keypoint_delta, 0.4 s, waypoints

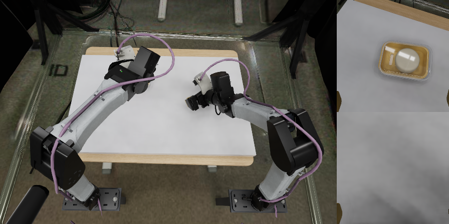R 141 798 439, -43 72 54, 79 1 61, 94. L -129 637 432, -28 70 66, 92 0 40, 94. Camera 854, 2 92 40, 100 -2 0

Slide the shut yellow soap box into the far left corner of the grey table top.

R590465477509509503516507493 L580564542443509495475501441
